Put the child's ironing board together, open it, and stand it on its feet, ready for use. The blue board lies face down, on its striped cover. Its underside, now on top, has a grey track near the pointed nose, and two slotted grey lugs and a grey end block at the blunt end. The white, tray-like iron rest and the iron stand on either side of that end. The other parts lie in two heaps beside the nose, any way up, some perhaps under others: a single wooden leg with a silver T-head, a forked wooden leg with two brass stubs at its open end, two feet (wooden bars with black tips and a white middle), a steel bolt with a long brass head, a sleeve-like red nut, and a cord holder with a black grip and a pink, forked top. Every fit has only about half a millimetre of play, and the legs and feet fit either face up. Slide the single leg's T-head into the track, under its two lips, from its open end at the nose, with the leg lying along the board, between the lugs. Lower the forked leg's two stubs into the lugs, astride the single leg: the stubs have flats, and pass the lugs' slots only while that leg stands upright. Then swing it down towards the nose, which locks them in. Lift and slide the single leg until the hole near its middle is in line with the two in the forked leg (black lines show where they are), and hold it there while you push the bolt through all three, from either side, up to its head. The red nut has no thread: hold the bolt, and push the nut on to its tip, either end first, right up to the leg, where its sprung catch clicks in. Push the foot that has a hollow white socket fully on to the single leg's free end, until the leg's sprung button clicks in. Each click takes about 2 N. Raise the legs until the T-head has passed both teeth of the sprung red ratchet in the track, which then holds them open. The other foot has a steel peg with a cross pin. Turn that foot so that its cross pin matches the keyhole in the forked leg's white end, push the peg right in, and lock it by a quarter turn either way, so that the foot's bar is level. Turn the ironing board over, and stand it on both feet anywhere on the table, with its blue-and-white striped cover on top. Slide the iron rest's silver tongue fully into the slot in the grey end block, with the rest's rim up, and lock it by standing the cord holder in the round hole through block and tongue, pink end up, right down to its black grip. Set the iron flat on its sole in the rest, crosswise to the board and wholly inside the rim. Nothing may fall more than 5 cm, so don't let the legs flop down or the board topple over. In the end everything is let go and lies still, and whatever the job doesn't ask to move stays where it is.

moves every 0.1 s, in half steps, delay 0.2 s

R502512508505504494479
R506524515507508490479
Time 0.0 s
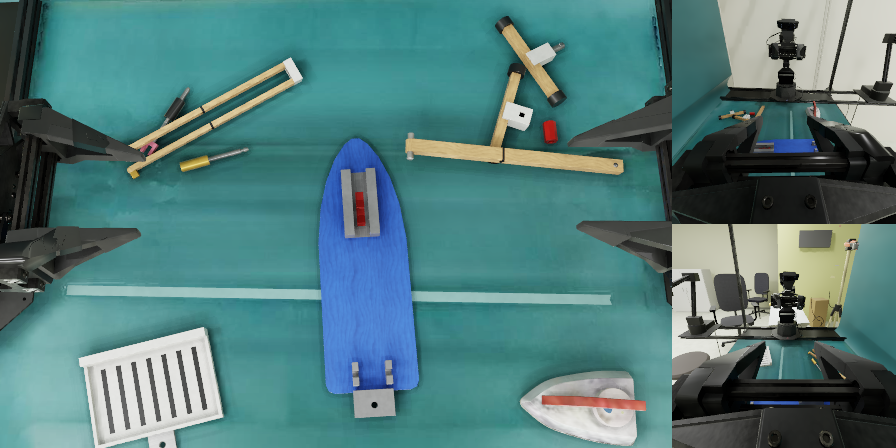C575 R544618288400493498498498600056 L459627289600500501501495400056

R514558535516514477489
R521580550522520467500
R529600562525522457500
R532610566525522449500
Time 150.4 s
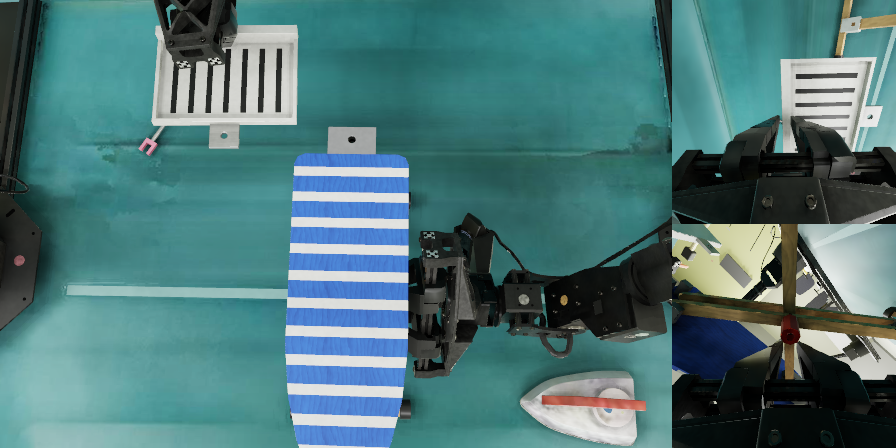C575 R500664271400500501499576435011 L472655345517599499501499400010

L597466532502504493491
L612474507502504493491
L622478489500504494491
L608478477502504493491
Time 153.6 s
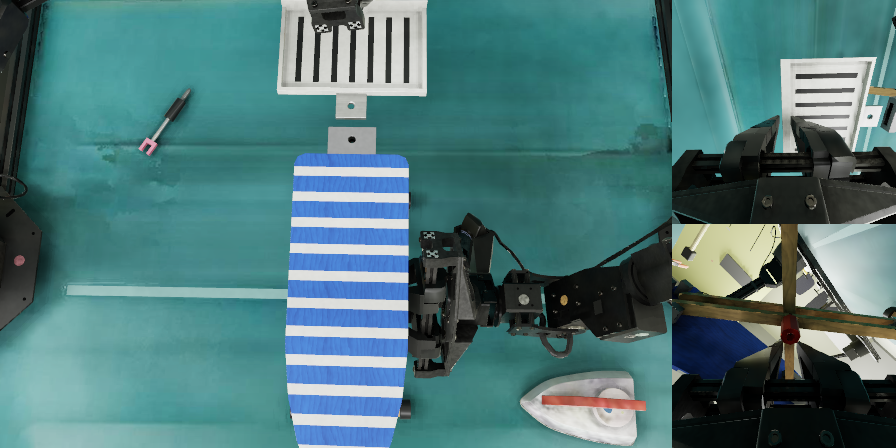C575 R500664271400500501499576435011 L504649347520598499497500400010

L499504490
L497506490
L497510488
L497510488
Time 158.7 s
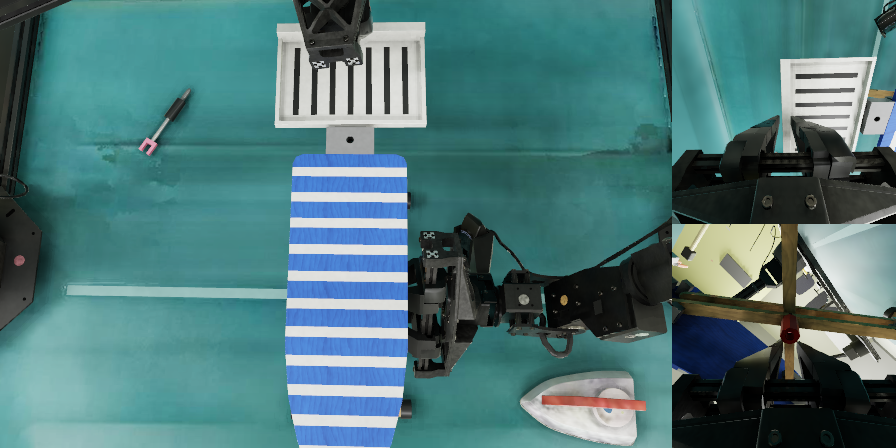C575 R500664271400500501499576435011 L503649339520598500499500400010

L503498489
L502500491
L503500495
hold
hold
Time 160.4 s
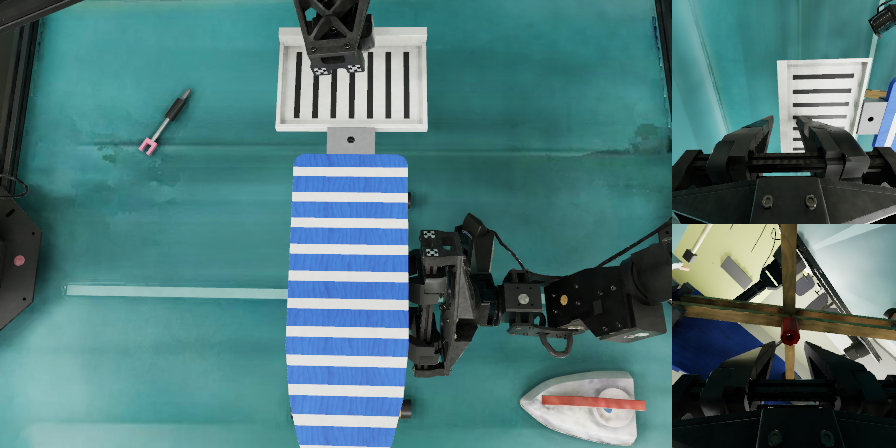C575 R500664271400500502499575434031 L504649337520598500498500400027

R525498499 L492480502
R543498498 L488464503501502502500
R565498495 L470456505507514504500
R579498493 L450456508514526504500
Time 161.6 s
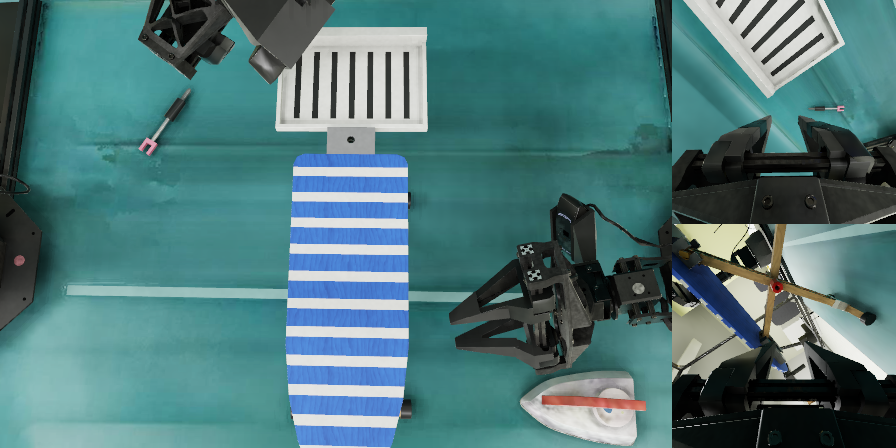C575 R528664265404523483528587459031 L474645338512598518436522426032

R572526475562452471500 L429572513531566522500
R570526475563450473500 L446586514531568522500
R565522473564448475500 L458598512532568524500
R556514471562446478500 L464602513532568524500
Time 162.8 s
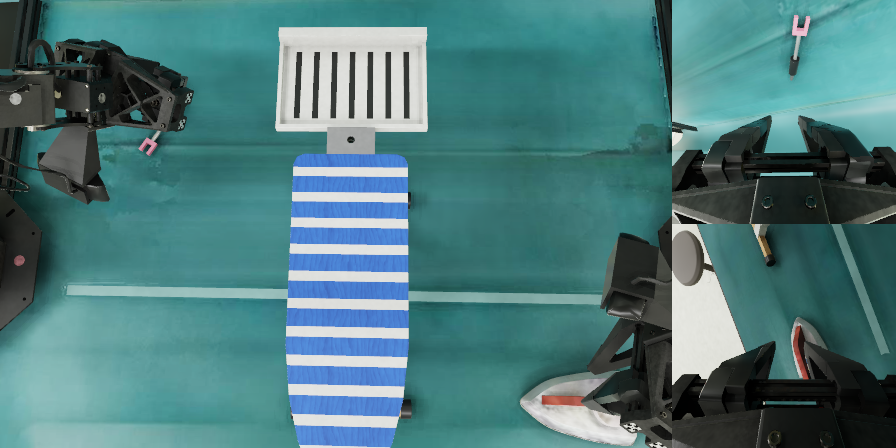C575 R562672253453586480532538587031 L449678342532580551412505547032

R523502487546462487500 L489530499496502509500
R516500489533474490500 L489526499496500509500
R504498493518488497500 L487526500496498509500
R498498494508496500500 L487526500496498509500
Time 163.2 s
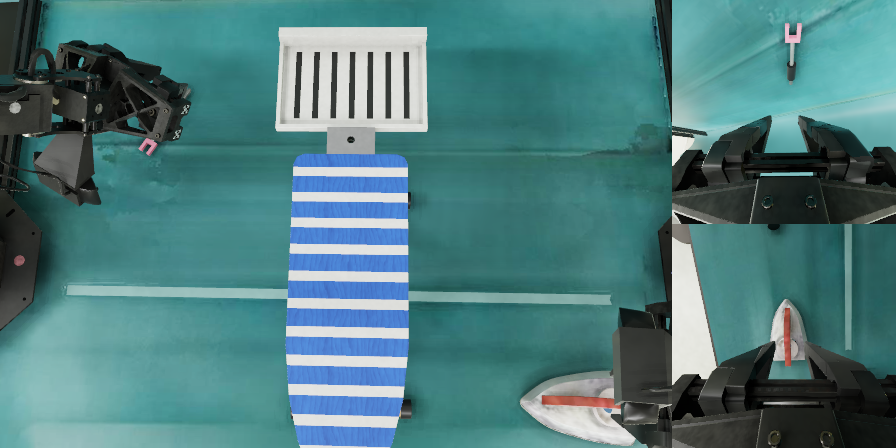C575 R568673251465593497508506600031 L448680342533579551414503552032

R496500495 L492520500498500507500
R496500493 L494512500
R496500493 L496506501
R496500495
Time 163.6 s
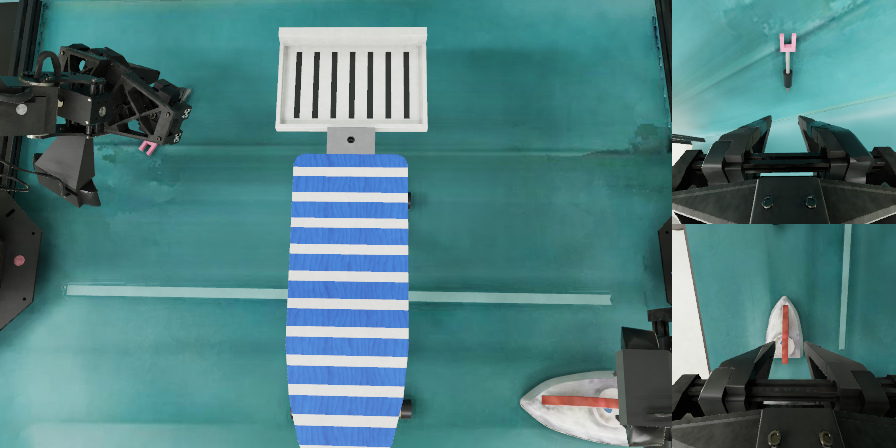C575 R568673251465594501504501600031 L447683342530581550414500552032

R499500498
hold
hold
hold
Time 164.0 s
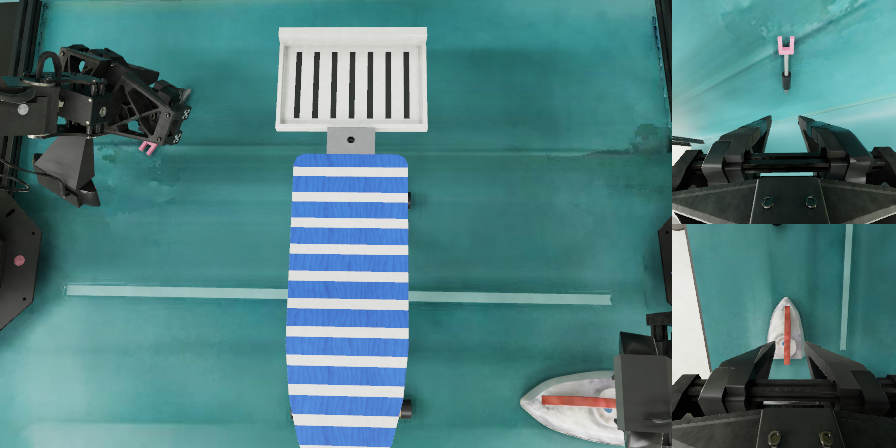C575 R568673250465594501504500600031 L447683342530581550414500551032

hold
L500506500
L498516501
L498532501502500501500
L499544502
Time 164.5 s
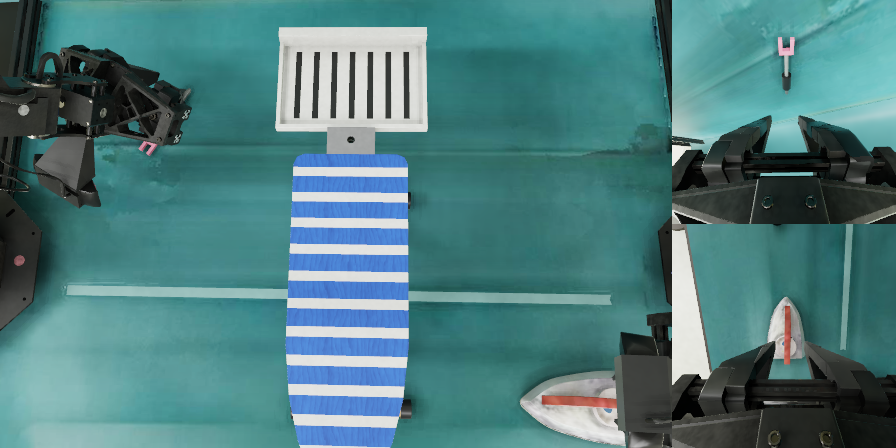C575 R568673250465594501504500600031 L447684342530581550414500551032

L499548498
L503548495499506504500
L503540497499506504500
L503534497501506502500
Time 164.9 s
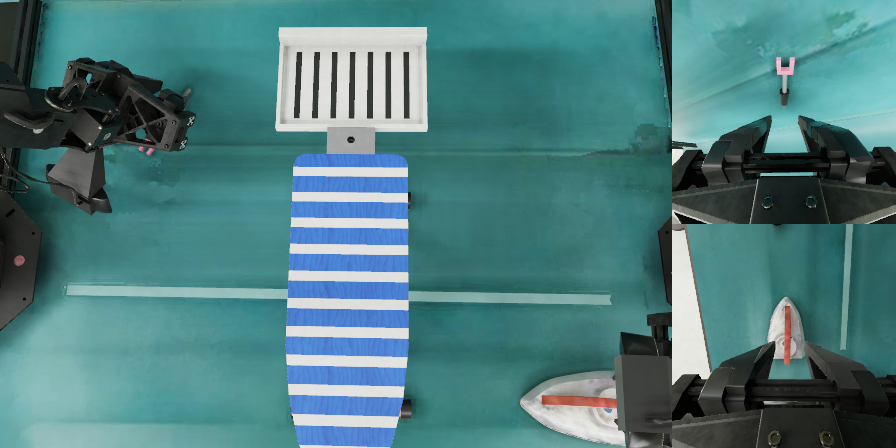C575 R568673250465594501504500600031 L446691342529581551413501549032

L499524498
L499514498
L499506498
hold
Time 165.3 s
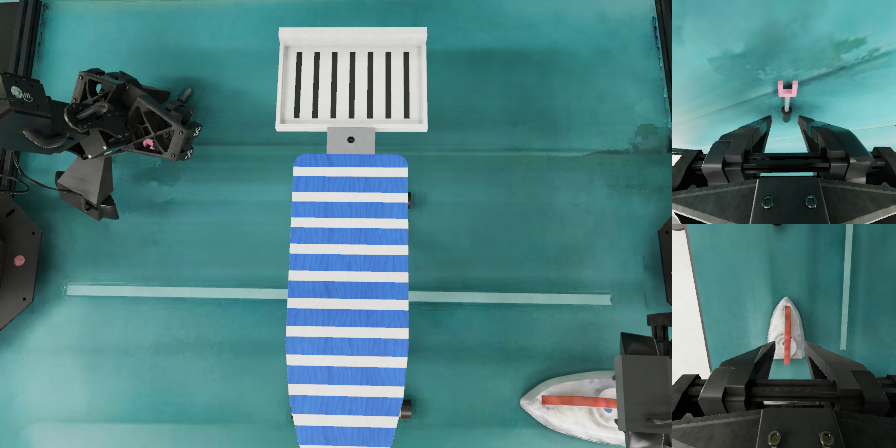C575 R568673250465594501504500600031 L447697342529582550413501550032

hold
hold
L498500501500500500468
L500500500500500500468
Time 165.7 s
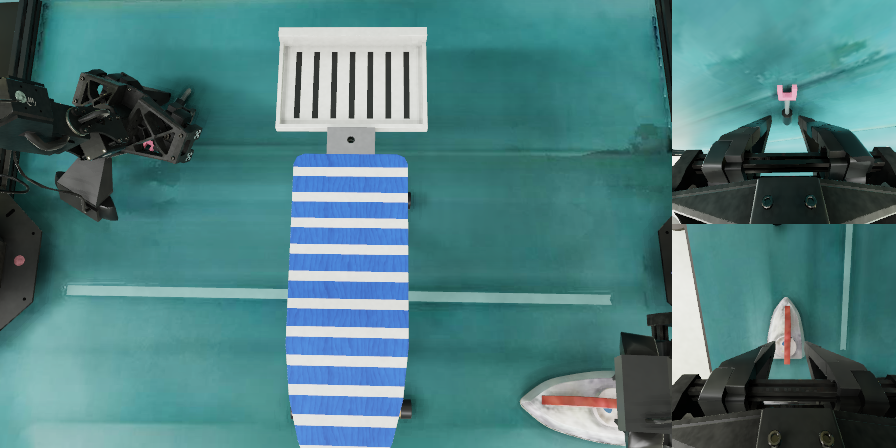C575 R568673250465594501504500600031 L447698342530582550414500551032

L500500500500500500481
L498500501500500500488
L499500498500500500488
L500500500500500500488
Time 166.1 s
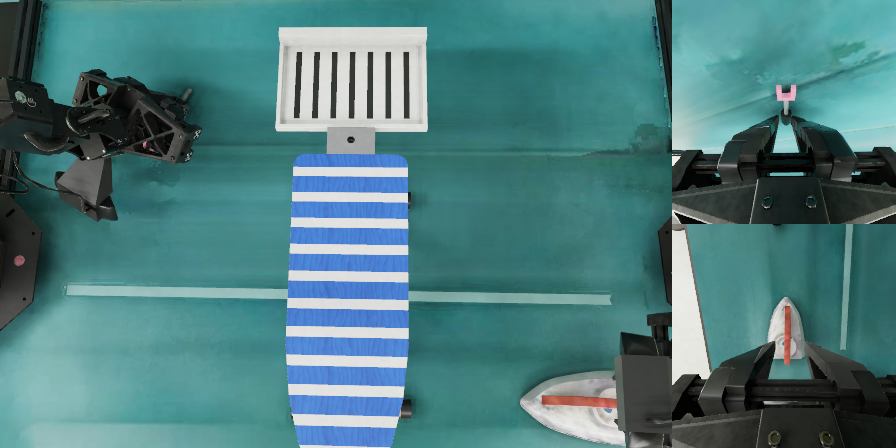C575 R568673250465594501504500600031 L447698342530582550414500551012

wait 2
L500492500
L501482502502500501490
L501464502
L505446503506498498490
L511434501502496493490
L517426501499492490490
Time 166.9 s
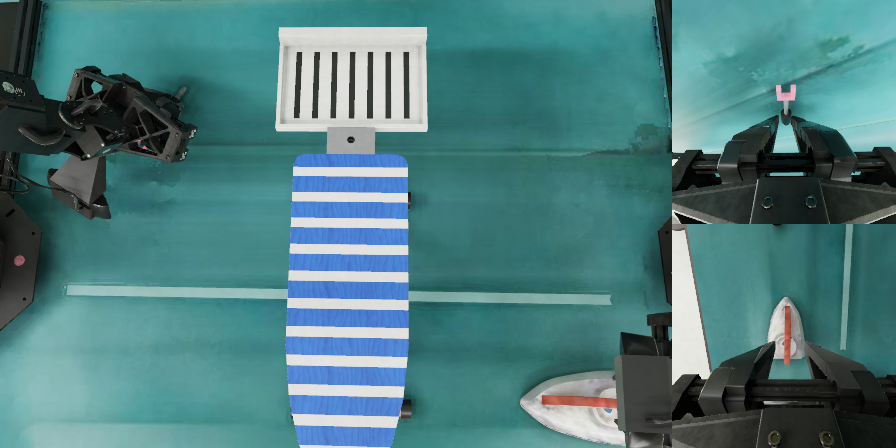C575 R568673250465594501504500600031 L445695342527582550414497552012

L533412492491478478490
L550400485485466469490
L566390470474454460490
L576384461466448456490
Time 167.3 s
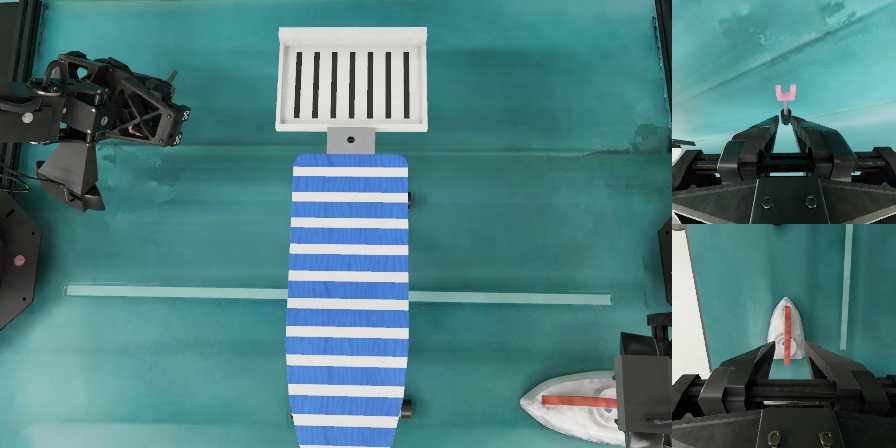C575 R568673250465594501504500600031 L446683341527582551410502544012

L578384459456448455490
L578384459450448456490
L576384461442452459490
L574384460438456460490
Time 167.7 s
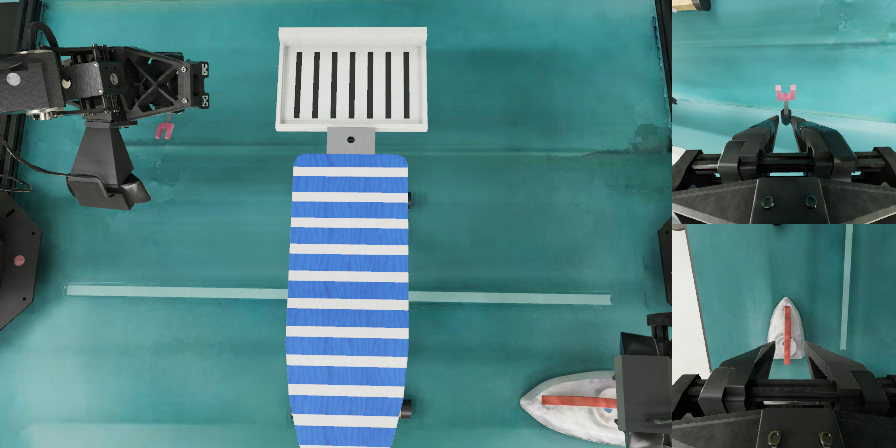C575 R568673250465594501504500600031 L457666335531585542405529511012

L576386459434460461490
L574388462432462461490
L577406463435460463490
L579422462439458462490
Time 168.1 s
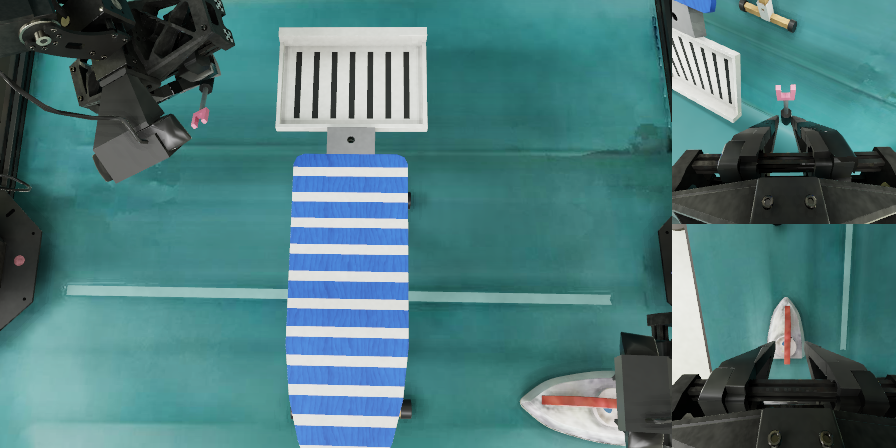C575 R568673250465594501504500600031 L468649327540590518415544471012

L581440464441454461490
L581446464443450460490
L581450464445448462490
L583448463447448461490
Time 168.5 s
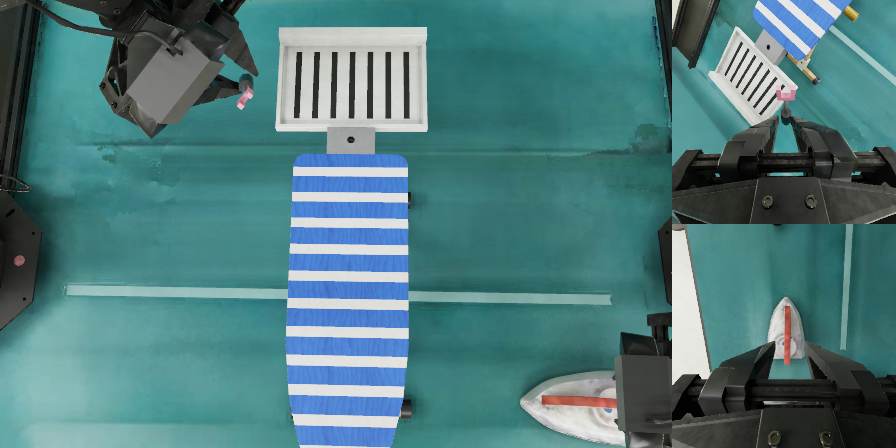C575 R568673250465594501504500600031 L480640321555583498438539433012

L584452459447448461490
L582452459449448461490
L570462463454456465490
L561472467460464470490
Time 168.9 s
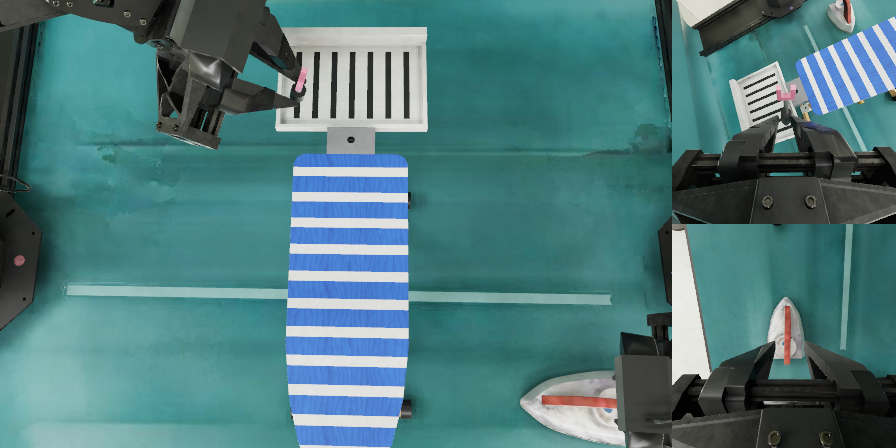C575 R568673250465594501504500600031 L492634315572569495473520406012

L540492480475476478490
L526502490487486485490
L515512496495494491490
L510514499498498494490
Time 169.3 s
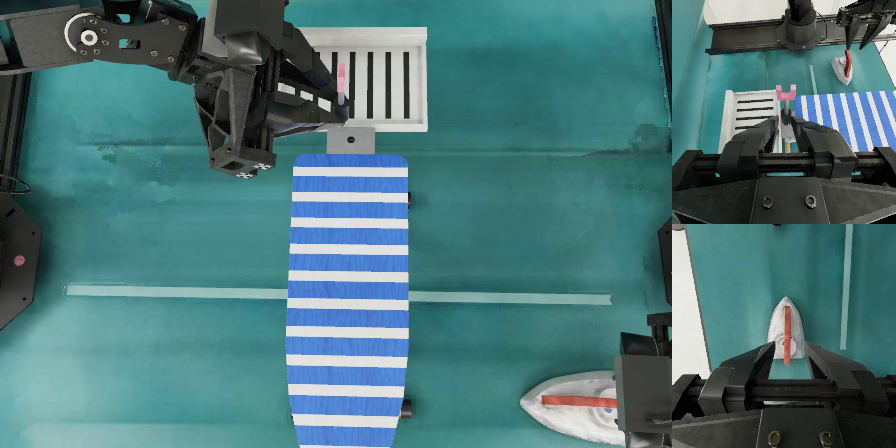C575 R568673250465594501504500600031 L501633310581558497495501400012

L508508498
L508502498
L508494500
L508488498
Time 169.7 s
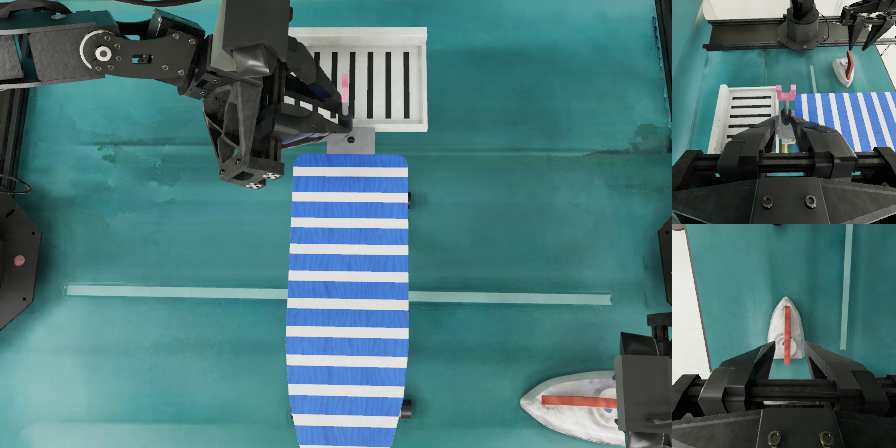C575 R568673250465594501504500600031 L501638310582557497497499400012

L506488498
L506486498
L506486498
L506484498
L506484498
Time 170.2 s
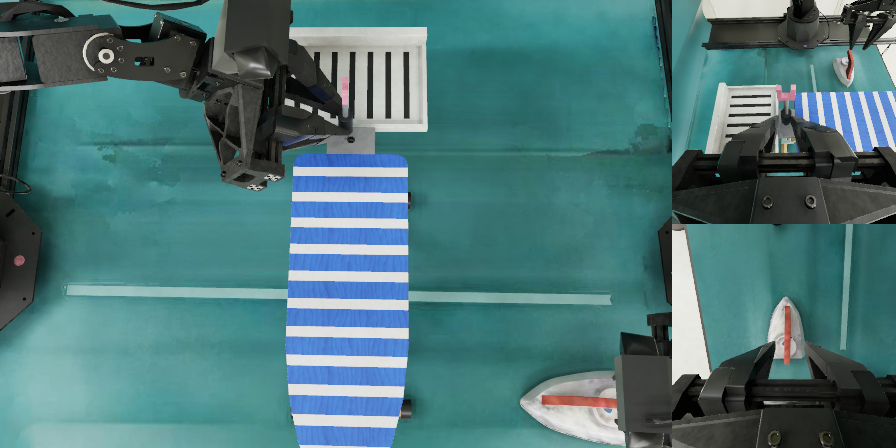C575 R568673250465594501504500600031 L501639310582557497497499400012

L505488496
L504488499
L502490501
L502490501
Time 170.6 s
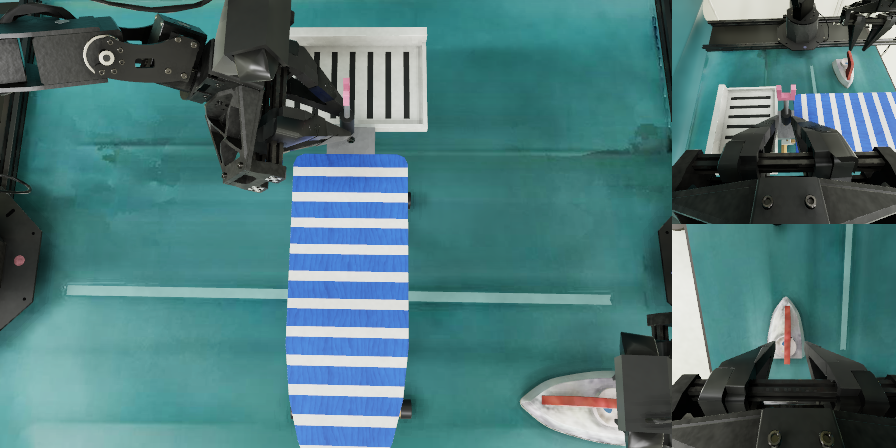C575 R568673250465594501504500600031 L502638310582556497497499400012

L502492501
L501496502
hold
L500496500
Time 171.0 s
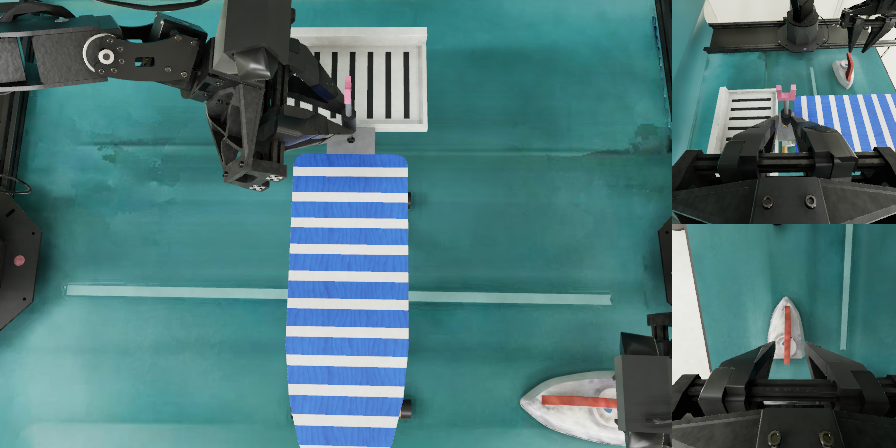C575 R568673250465594501504500600031 L502637310583556497497500400012

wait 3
L500500500
L500502500
L500506500
L500506500
L500510500
L500512500
L500514500
L498518501
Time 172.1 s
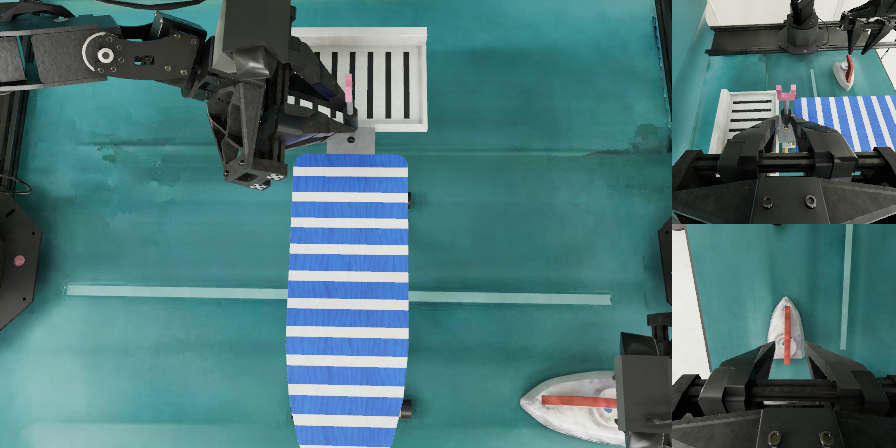C575 R568673250465594501504500600031 L503637310584555498497500400012

L498522499
L498524499
L498526499497498505490
L498528499498498507490
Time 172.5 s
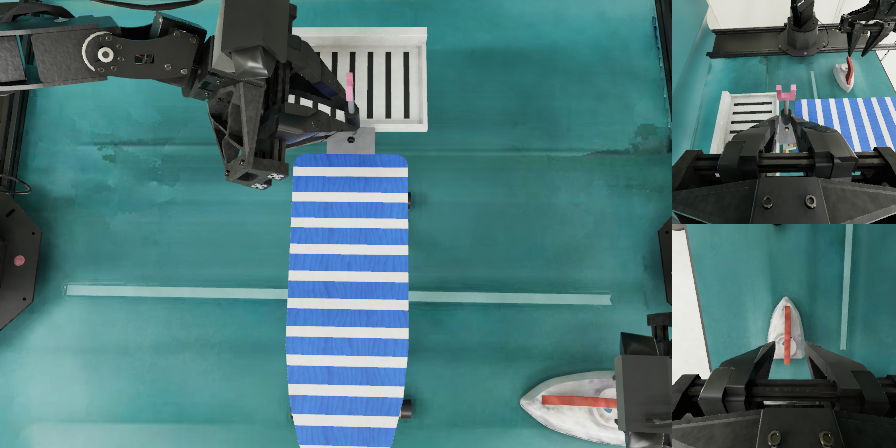C575 R568673250465594501504500600031 L503636310584554498497500400012

L497530497498500507490
L497528497
L497532497498500507490
L498528499
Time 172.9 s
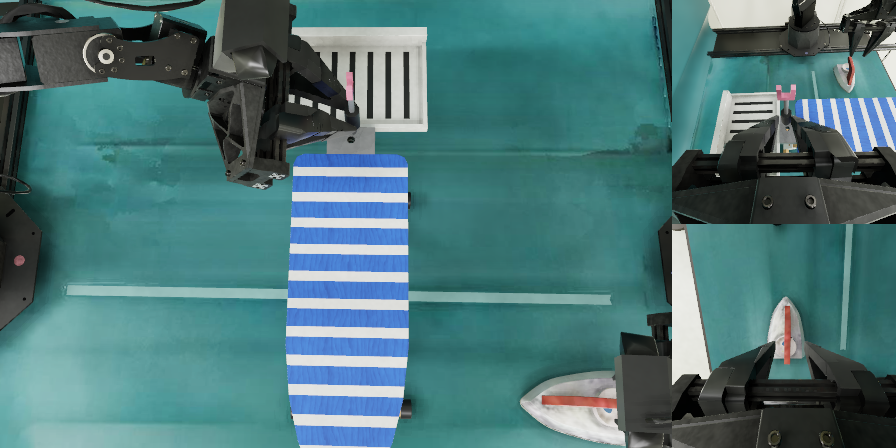C575 R568673250465594501504500600031 L503636310584554498498500400012

L497530497
L497528497
L497528497
L498520499
L499510498
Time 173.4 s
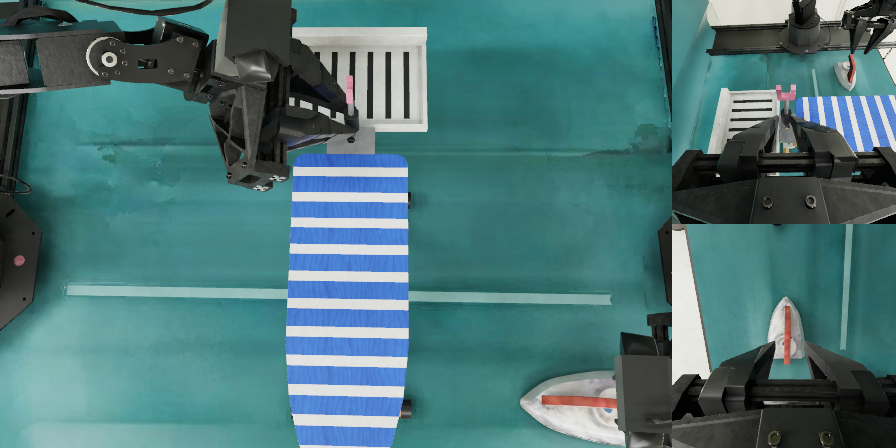C575 R568673250465594501504500600031 L503638310584555498498500400012

L499506498
hold
hold
hold
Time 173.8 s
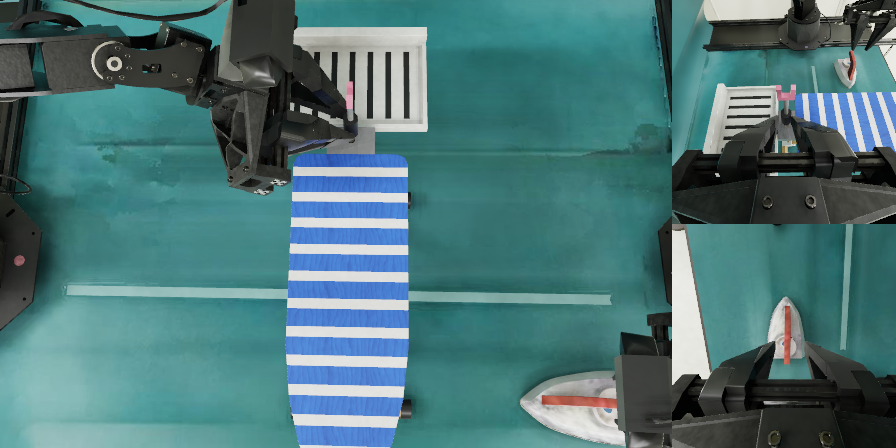C575 R568673250465594501504500600031 L503640310583556498498499400012

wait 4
L498502501
L499502498
L500502500
L501504498
L502506499
L502508499
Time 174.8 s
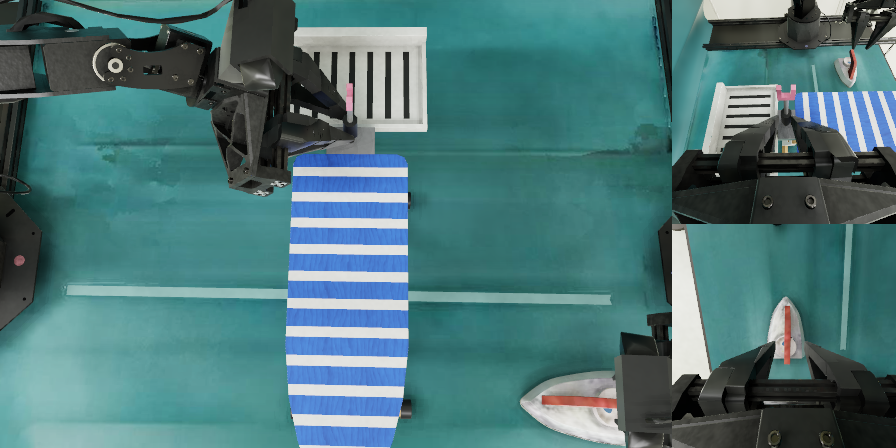C575 R568673250465594501504500600031 L503641310583556498498500400012

L501506502
L500506500
L498506501
L498510501
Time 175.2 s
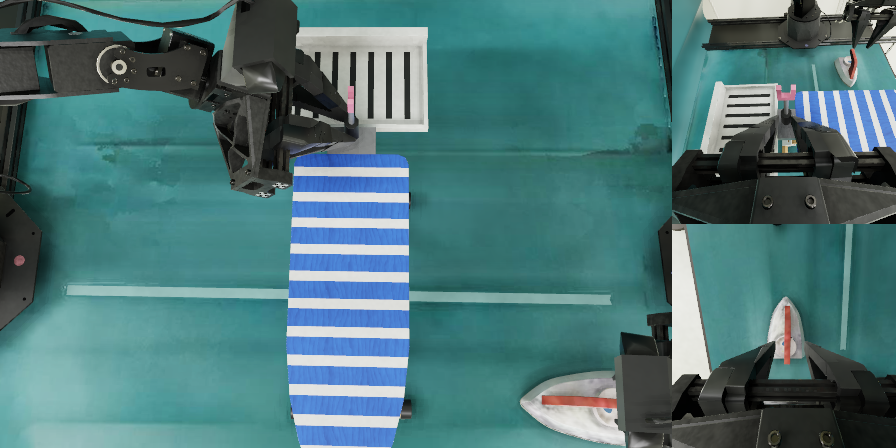C575 R568673250465594501504500600031 L503642310583556498498500400012

L498512501
L498516501
L500514500
L500510500
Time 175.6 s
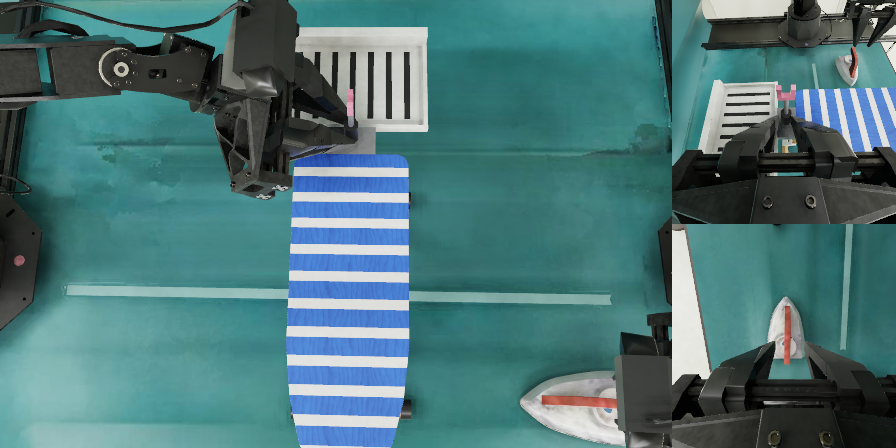C575 R568673250465594501504500600031 L503643310583556498497500400012

L500508500
L498504501
hold
hold
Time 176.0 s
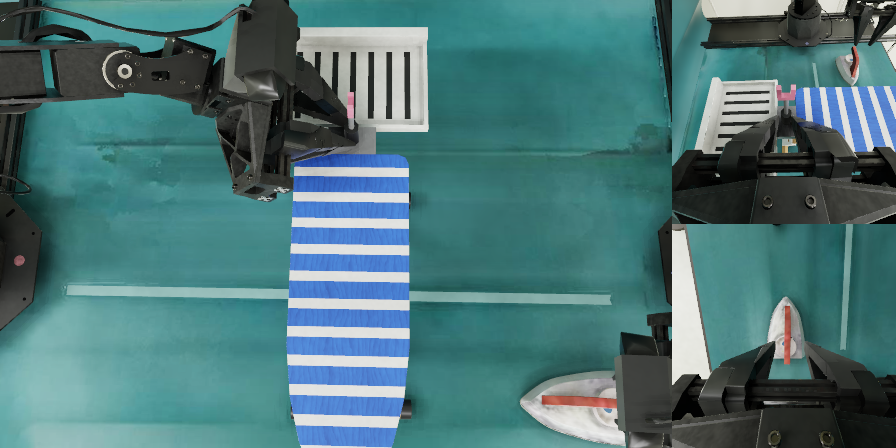C575 R568673250465594501504500600031 L503645310583556498498500400012

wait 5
L499504498
hold
R500506500 L500502500500500500518
R500514500 L500504500500500500518
R499532498 L498502501500500500514
R502548501 L500490500
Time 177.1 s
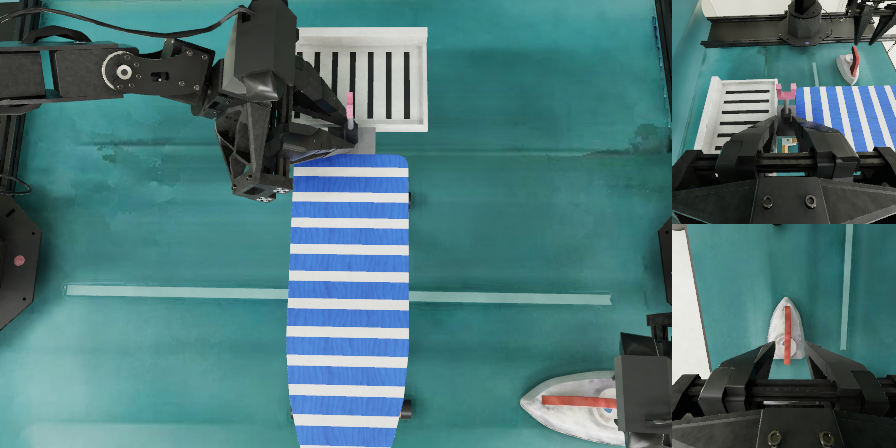C575 R568673250465594501504500600031 L502645310583556498498500400021

R505552503501502498500 L484482501
R507552502 L471472502
R506544505 L450458500
R506538505 L434446503
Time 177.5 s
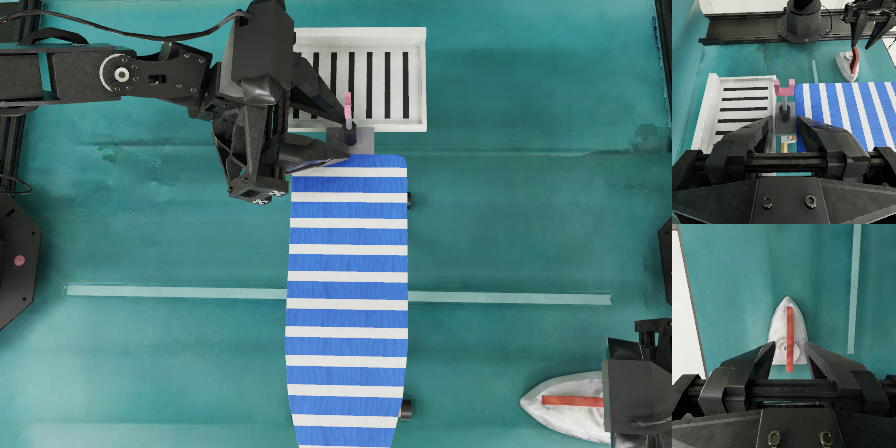C575 R567679250465594501505501600031 L501646309582557497497500400028

R505526503 L411452495502496499500
R506520505 L398458486501496502500
R506514505 L386466475502498506500
R506508505 L377476471502496508500
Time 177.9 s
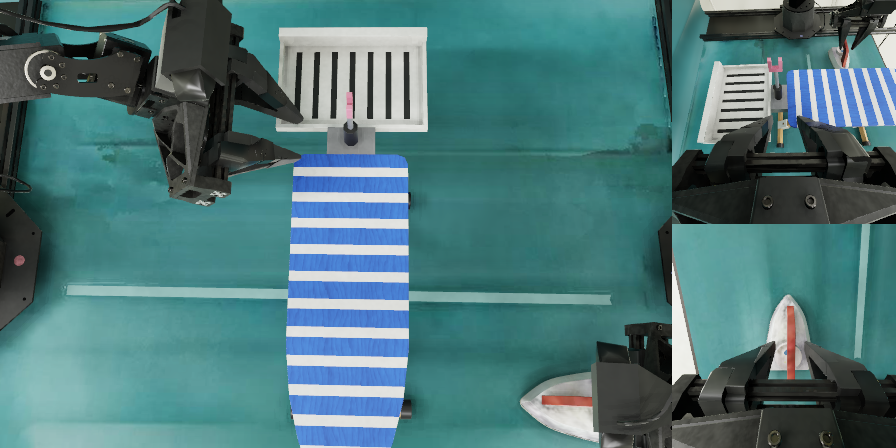C575 R567685249465594501505501600031 L488640306581558497497499400028

R506506505 L379480471502496508500
R506506507 L385484471504498507500
R506506505 L414490477504498505500
R506506505 L440494486501498504500
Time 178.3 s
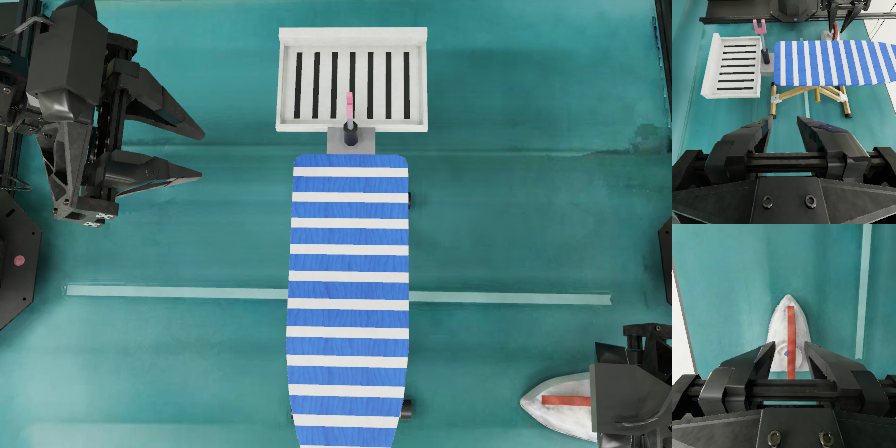C575 R567685249465594501505501600031 L467636301578562498498499400028

R505504503 L471498492
R502502501 L492496500
L501498504
L503498503
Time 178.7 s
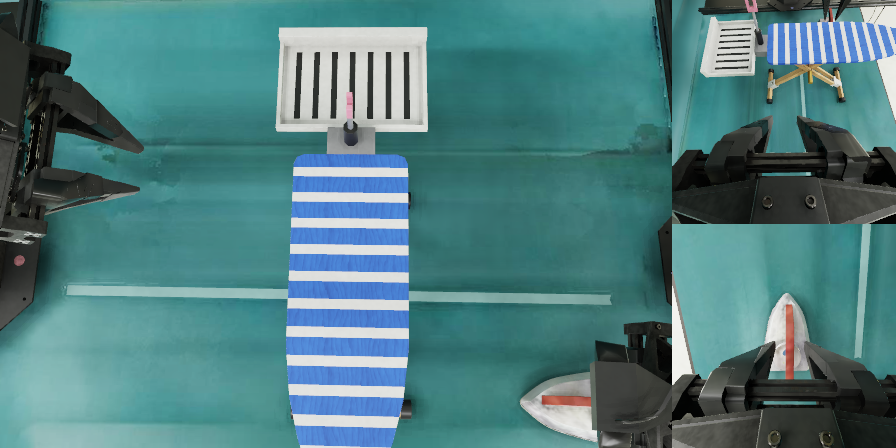C575 R568686250466594502505500600031 L456635297577564499498500400028

L505496503
L506498505
L503496503
L503496503
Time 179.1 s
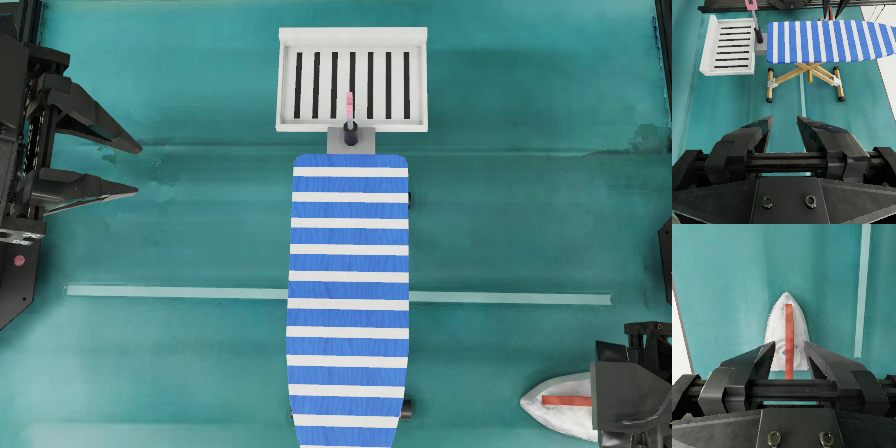C575 R568686250466594502505500600031 L456635297577564499498500400028

L505494503
L503496503
L502496501
L501494502
L502492501
